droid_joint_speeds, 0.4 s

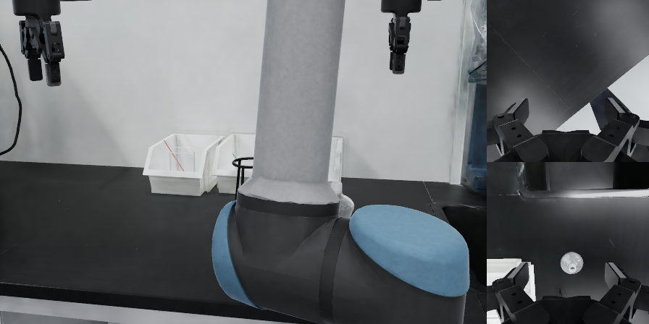R joints -197 -79 78 -89 -90 75, 586 -327 322, -1 0 -100, -100 3 1, 85. L joints -204 -116 111 -86 -90 18, 340 285 316, 2 0 -100, -67 -74 -1, 85. Camera -535 -212 411, 95 16 -25, 17 -99 0

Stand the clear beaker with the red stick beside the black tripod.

[0.00, 0.00, 0.00, 0.00, 0.00, 0.00, 0.00, 0.01, 0.09, -0.07, -0.02, 0.00, 0.07, 0.00]
